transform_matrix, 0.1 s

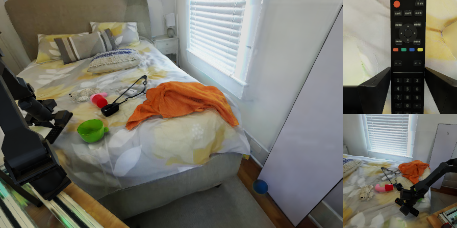R 397 -179 66, 18 -29 -94, -85 -53 1, 44. Camera -428 26 535, 47 -66 -58, -84 -53 -8
matrix: 0.503 -0.846 0.176 0.397 -0.795 -0.533 -0.291 -0.179 0.340 0.007 -0.940 0.066; gripper: 0.044

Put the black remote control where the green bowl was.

matrix: 0.645 -0.736 0.204 0.443 -0.697 -0.677 -0.237 -0.154 0.312 0.011 -0.950 0.066; gripper: 0.034
